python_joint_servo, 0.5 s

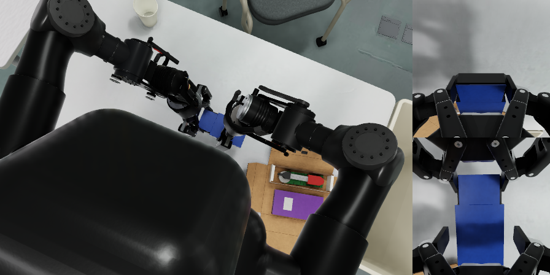R joints 81 -7 -17 83 70 -43 -12, 278 -25 136, -1 21 -98, 100 3 0, 87. L joints -85 10 28 -90 102 -26 -4, 273 39 109, 2 -39 -92, 100 5 0, 65. Camera 89 -55 1047, 15 7 -99, 44 -90 0
right.servo_j([1.420, -0.121, -0.293, 1.449, 1.226, -0.759, -0.216])
right.gripper.move(0.087)
left.servo_j([-1.487, 0.183, 0.481, -1.579, 1.789, -0.449, -0.075])
left.gripper.move(0.065)

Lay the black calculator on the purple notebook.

right.servo_j([1.453, -0.056, -0.411, 1.396, 1.319, -0.655, -0.184])
left.gripper.move(0.049)
